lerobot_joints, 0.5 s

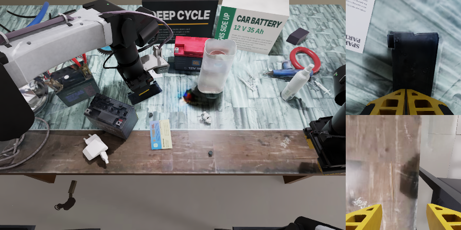R joints -18 79 47 -58 14 69, 187 -428 67, -7 -22 -97, -100 -4 8, 43. L joints -37 150 137 -73 4 20, 409 11 21, 2 -10 -99, -84 -55 3, 0. Camera 45 -92 511, 49 1 -87, 1 -100 -1
{"right_j1.pos": -17.9, "right_j2.pos": 78.9, "right_j3.pos": 46.6, "right_j4.pos": -58.0, "right_j5.pos": 13.7, "right_j6.pos": 69.4, "right_grip.pos": 46, "left_j1.pos": -36.8, "left_j2.pos": 149.5, "left_j3.pos": 137.0, "left_j4.pos": -73.1, "left_j5.pos": 4.2, "left_j6.pos": 20.1, "left_grip.pos": 0}

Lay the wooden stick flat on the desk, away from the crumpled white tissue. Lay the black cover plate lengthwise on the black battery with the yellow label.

{"right_j1.pos": -17.8, "right_j2.pos": 76.1, "right_j3.pos": 50.4, "right_j4.pos": -60.2, "right_j5.pos": 14.1, "right_j6.pos": 69.3, "right_grip.pos": 47, "left_j1.pos": -36.7, "left_j2.pos": 148.6, "left_j3.pos": 141.6, "left_j4.pos": -75.2, "left_j5.pos": 4.1, "left_j6.pos": 20.1, "left_grip.pos": 1}
